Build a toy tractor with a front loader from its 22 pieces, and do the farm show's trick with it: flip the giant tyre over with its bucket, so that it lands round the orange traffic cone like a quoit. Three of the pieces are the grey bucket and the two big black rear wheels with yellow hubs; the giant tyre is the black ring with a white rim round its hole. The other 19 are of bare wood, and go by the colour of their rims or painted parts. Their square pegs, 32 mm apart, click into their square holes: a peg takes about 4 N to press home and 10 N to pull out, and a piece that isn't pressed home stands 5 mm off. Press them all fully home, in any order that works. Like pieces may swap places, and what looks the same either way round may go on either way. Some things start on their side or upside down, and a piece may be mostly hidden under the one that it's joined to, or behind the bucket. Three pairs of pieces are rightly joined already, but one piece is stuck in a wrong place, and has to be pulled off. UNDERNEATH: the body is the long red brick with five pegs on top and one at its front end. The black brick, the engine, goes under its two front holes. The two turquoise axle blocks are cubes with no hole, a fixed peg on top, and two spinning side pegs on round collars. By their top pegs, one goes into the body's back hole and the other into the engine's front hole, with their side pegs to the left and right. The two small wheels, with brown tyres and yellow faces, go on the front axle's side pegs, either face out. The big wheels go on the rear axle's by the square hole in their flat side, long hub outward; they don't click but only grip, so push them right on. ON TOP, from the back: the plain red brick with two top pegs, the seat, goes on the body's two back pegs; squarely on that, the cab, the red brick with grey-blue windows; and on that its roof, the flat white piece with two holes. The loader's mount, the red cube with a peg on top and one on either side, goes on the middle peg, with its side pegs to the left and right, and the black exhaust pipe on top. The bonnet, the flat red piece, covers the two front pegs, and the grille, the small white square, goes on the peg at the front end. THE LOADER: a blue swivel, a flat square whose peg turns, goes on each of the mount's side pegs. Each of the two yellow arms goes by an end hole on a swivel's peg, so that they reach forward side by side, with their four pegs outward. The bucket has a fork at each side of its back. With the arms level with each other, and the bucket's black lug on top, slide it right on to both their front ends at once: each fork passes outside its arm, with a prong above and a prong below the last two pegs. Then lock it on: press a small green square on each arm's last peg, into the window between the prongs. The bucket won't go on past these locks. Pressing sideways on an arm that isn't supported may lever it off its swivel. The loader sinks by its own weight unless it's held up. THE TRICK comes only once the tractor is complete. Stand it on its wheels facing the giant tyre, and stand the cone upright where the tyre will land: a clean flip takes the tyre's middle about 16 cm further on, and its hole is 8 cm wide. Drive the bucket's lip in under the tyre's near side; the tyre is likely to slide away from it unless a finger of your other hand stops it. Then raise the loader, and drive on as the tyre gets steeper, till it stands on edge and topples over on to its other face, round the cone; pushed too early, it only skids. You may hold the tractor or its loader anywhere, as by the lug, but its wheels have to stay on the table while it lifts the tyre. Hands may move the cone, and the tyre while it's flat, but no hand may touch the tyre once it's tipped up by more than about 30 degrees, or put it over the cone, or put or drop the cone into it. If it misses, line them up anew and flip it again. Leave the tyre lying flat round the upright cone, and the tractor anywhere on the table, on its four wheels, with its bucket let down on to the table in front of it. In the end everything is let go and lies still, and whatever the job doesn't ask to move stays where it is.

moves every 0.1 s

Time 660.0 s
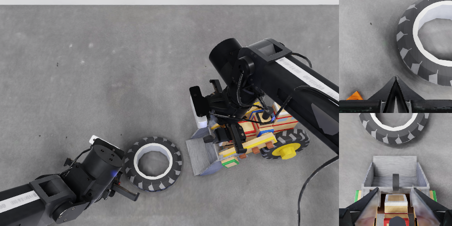C559 R527651326477597495479500598039 L470672313516582555589512456000

R497510500 L504508507
R497511500 L504507505
R497511500 L503506504
R497509500 L502505503
R498508500 L502505503
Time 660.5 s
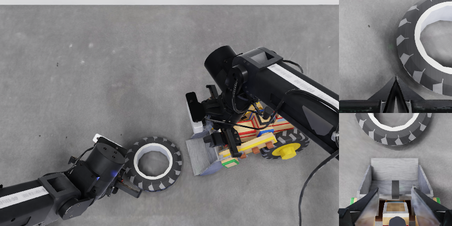C559 R525656326478597495480500598039 L471674316516582555589512456000

R498507499 L502505502
R499504499500500500461 L502505503
R499501500500500500461 L502506503
R500500500499500500476 L502506503
R500500500499500500492 L502503501
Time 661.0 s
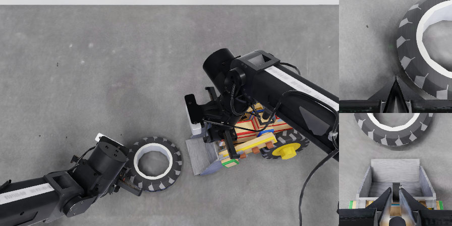C559 R525657326478597495480500598009 L472677317516582555589512456000

R500500499500500500493
R500500499500500500493
hold
R489500498 L506501501
R481500496 L509501502
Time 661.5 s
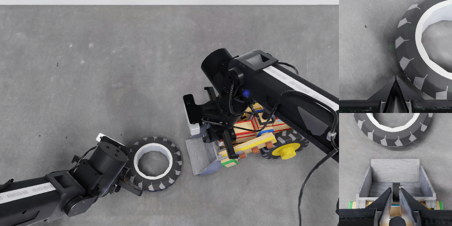C559 R525657326478598495480500598009 L472677317517582555589512456000

R477500495 L510499503
R479499495499499504493 L507498503
R484498497499499505493 L504498502500500498500
R486497498499499506493 L503499501
R490498499499500505493 L503499500
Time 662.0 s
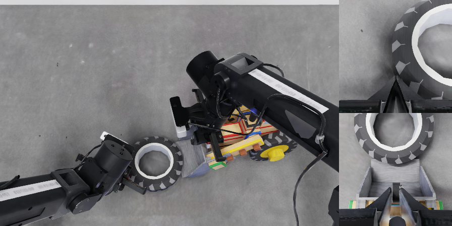C559 R518657324477597495479500598009 L474677318517582555589512456000

R488497498499499505493 L504498500
R485496498499499507493 L505498501
R483496497499499508492 L505498501501501498500
R484495498499499508492 L505498501
R484495498499498507492 L504498501
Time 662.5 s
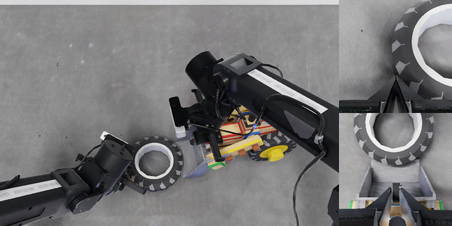C559 R517657324477597495479500598009 L474677318517582555589512456000

R484496498499498507492 L503498501
R483496497499499506492 L502499501500500499500
R482497496499499504492 L501499500
R483497497499499504492
R484498497499499506492
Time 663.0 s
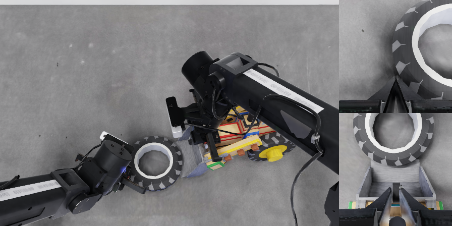C559 R516657324479598495480500598009 L474677318516582555589512456000

R485498497499499506492 L502499500
R488498497499499506492
R490497498499499505492
R491497498499499504492
R492498498499499504492
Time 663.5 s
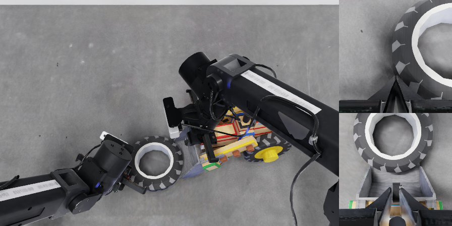C559 R514657324475597495479500598009 L474677318517582555589511456000

R494498499499499503492
hold
hold
hold
hold
L499495496
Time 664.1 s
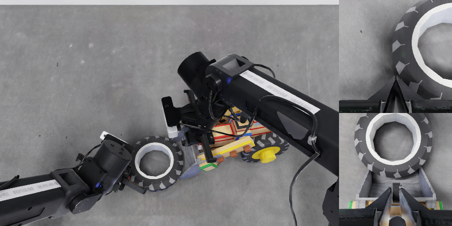C559 R512657323473596494479501598009 L474677318518582555589511456000

L497490493
L495487489
L494487487
R503496501500501503493 L489482484498498502500
R505492501499501507493 L485476482499497503500
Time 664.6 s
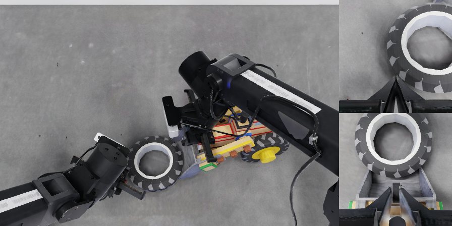C559 R512656323472596493479501598009 L475669313521581555589508454000

R505492500498501507493 L485481486499497503500
R505491500498501508493 L481482488498496503500
R506490500498500509492 L477479487498495503500
R505489499498500510492 L476476488499495503500
R504490499498500509492 L473477490499494504500
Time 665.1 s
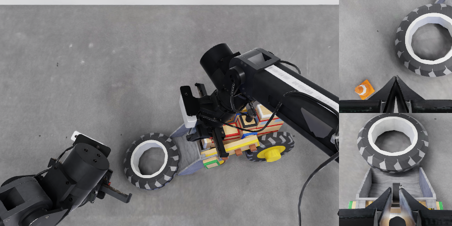C559 R515651324458590491480500598009 L468656308519581556591508458000

R502489498498500509492 L471477491499493504500
R501489498497500510492 L470475491499493503500
R500489498497500510493 L469476492498493503500
R498489497498500510492 L468476492498492503500
R497490497498499509492 L472480492498494503500
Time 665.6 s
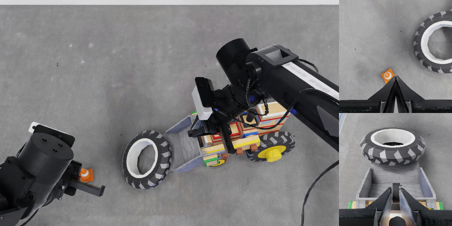C559 R515647324445583489480500598009 L456642305512580558595508469000

R493489496497499510492 L482491494498497503500
R488487495497499511492 L492500496498499503500
R483486494497500512492 L496503498498500503500
R480485493497500513492 L497502499
R477487493497500511493 L497502499
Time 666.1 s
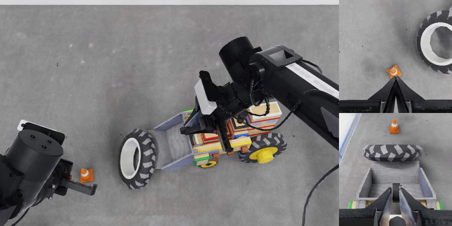C559 R509641323431571486480500598009 L453639304510581557595509471000

R476490493497500509492 L496502499
R475492493498500507493 L497501499
R475494493498501505493 L498501499
R476496494499501503493
R479497495499501502493
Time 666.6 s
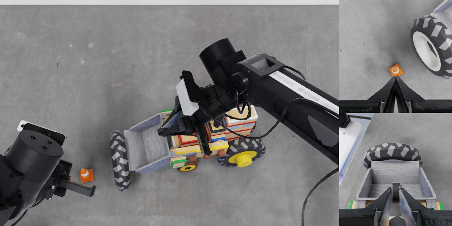C559 R498638321425565484479499598009 L452639304509582557595510471000

R484499496
R488500497
R490501498
R492502499
R493502499
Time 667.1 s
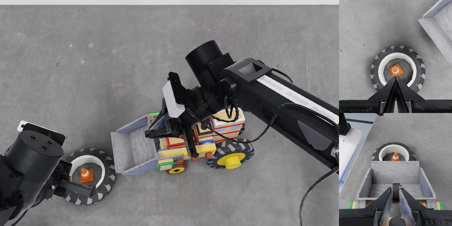C559 R492637319424563484478499598009 L452639304508582557595511471000

R493503500
R493503500
R494503500
R498503501
R500503501
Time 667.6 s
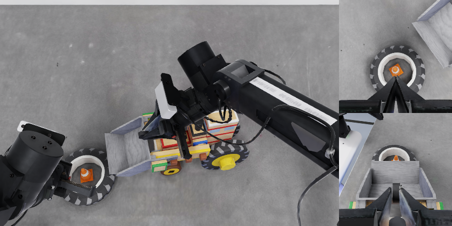C559 R489637318424563483478499598009 L452639304508582557595510471000

R501503502
R501503502
R501503502
R502503502
R501503502
R501502501
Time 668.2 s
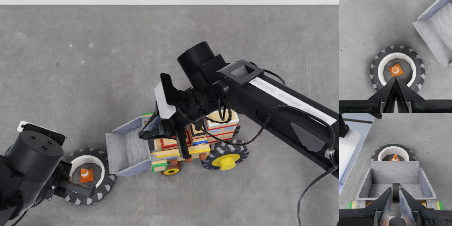C559 R489638319424564484479500598009 L452639304508582557595510471000

hold
hold
hold
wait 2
R498508500501500492492
R497515499503500484492
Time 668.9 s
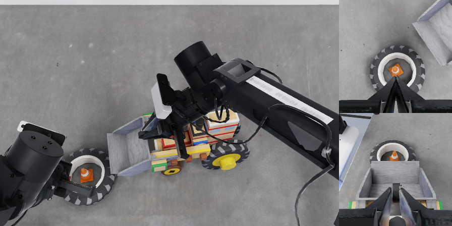C559 R488639319429569485480500598009 L452639304508582557595510471000

R497520498504500481492
R498520499504500481492
R500520499504500481492
R501520499504500481492
R502512499503501489492
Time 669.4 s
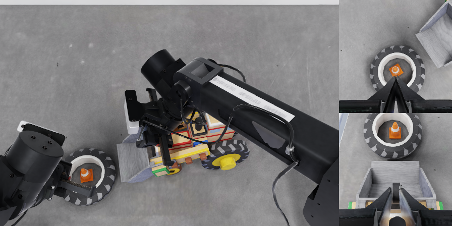C559 R487649318453588490480500598009 L452639304508582557595510471000

R502510500502501490492
R501511500502500489493
R503512500503500488492
R502507500502500493492
R502505500501500494492
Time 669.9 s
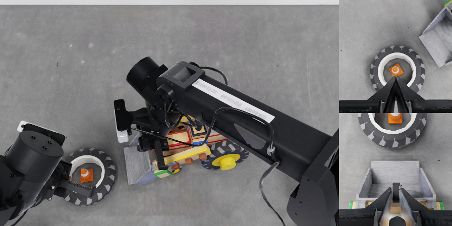C559 R487654319465594493480500598009 L452639304508582557595510471000

R503506500501500493492
R503508500502500492492
R503507500502500493492
R503506500501500494492
R503505500501501494492
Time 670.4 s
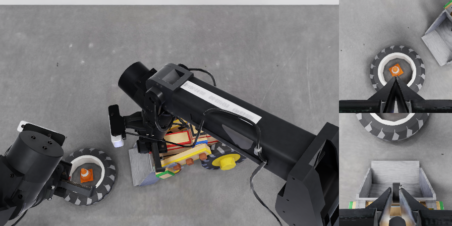C559 R488657319475597495480500598009 L452639304508582557595510471000

R502503500501500496492
R502501500
hold
hold
hold
hold
